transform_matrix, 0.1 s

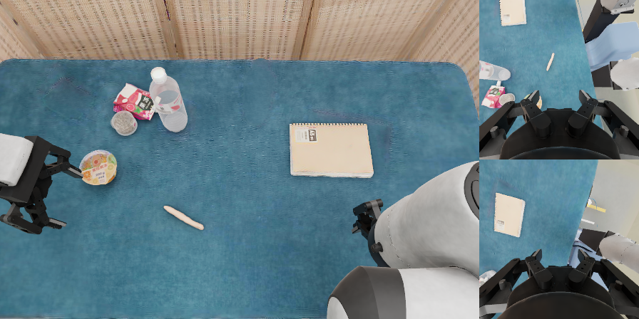R 341 -204 283, -1 -2 -100, -94 -35 2, 80. L 384 320 246, -3 -35 -94, -100 4 2, 85. Camera 256 -5 858, 37 4 -93, 12 -99 0
right matrix: 0.349 -0.937 -0.015 0.341 -0.937 -0.348 -0.020 -0.204 0.014 0.021 -1.000 0.283; gripper: 0.080
left matrix: -0.033 -0.999 -0.034 0.384 -0.937 0.043 -0.348 0.320 0.349 0.020 -0.937 0.246; gripper: 0.085

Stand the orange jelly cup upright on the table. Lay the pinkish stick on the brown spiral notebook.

right matrix: 0.457 -0.889 -0.016 0.345 -0.889 -0.457 -0.006 -0.184 -0.002 0.017 -1.000 0.269
left matrix: -0.046 -0.996 -0.073 0.409 -0.892 0.074 -0.445 0.343 0.449 0.045 -0.892 0.222
